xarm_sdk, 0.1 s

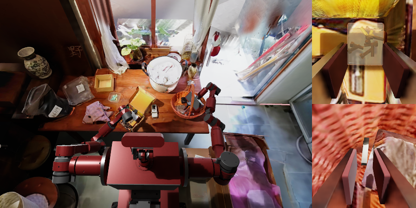R 547 -306 60, -37 56 -74, 87 50 -5, 18. L 466 122 68, 24 -19 -95, -60 -80 1, 36. Camera -160 -45 1350, 51 0 -86, 1 -100 1
right.set_servo_cartesian([547.4, -306.1, 60.1, -175.8, -41.9, 116.9])
right.set_gripper_position(165)
left.set_servo_cartesian([466.0, 121.7, 67.7, 179.4, -18.2, -36.5])
left.set_gripper_position(334)

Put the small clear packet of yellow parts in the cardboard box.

right.set_servo_cartesian([546.6, -304.1, 58.4, -175.9, -41.8, 117.0])
right.set_gripper_position(162)
left.set_servo_cartesian([465.9, 121.5, 67.7, 179.4, -18.1, -36.6])
left.set_gripper_position(221)
